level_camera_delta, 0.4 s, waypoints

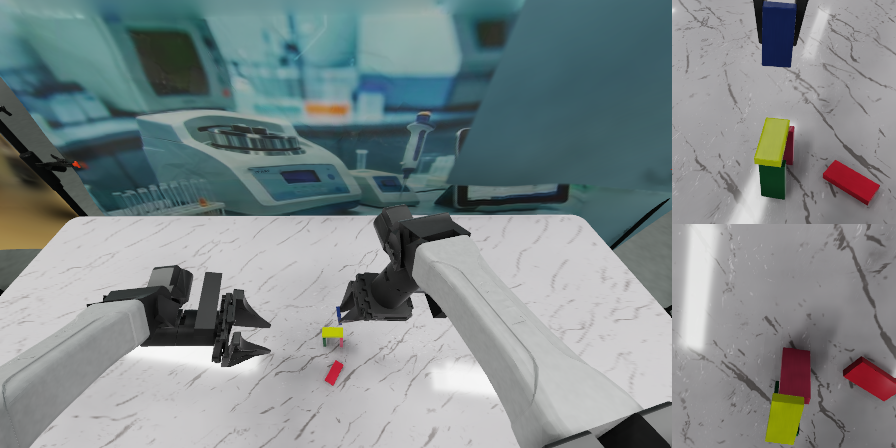R 8 485 232, -35 94 2, 12 7 -99, 16. L -143 536 207, 91 39 15, 15 1 -99, 46. Camera 619, -1 72 69, 100 1 0

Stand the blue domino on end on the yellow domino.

R485515501492510509484 L500500500500500500499
